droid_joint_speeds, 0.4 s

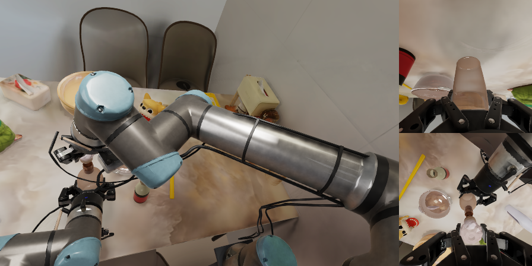R joints 134 -88 105 -127 -95 12, 337 57 258, 30 18 -94, -52 85 0, 47. L joints -2 -81 141 -147 -35 -94, 337 55 87, 82 0 -57, 0 100 0, 72. Camera -3 1 773, 57 -40 -72, -25 -92 31

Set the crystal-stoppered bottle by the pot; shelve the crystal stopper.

[-0.32, -0.36, 0.35, 0.00, -0.02, 0.09, 0.91, 0.00, 0.00, 0.00, 0.01, 0.00, 0.00, 0.00]
